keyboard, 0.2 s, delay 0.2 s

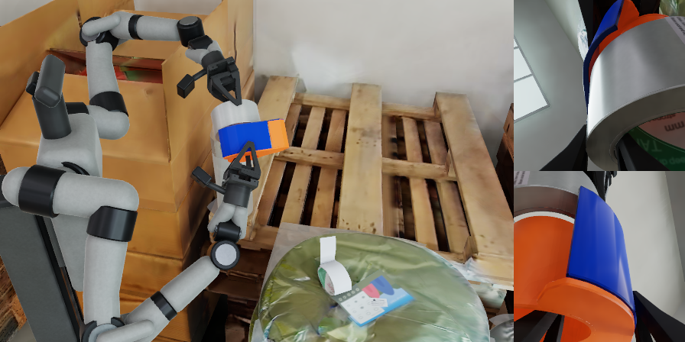R -23 601 948, 20 -63 75, 25 -70 -67, 47. L -48 527 1029, 47 52 -71, -10 83 54, 19. Camera 1053, 0 57 82, 100 0 0

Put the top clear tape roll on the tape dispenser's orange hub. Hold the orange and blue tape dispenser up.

R> r1 s1 x44 L> d2 f2 s3 i1 x19
